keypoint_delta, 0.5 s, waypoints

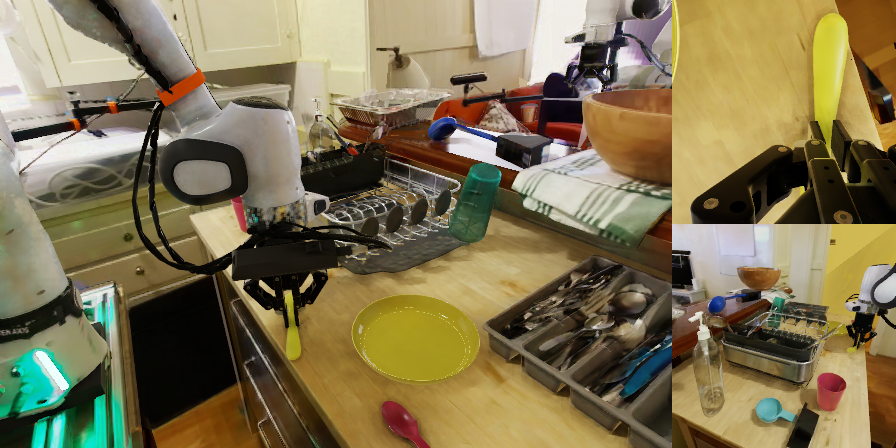R -98 414 515, 0 100 0, -99 0 -12, 14. Camera 427, -3 43 90, 100 6 0

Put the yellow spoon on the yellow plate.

R500445501484500497511499501
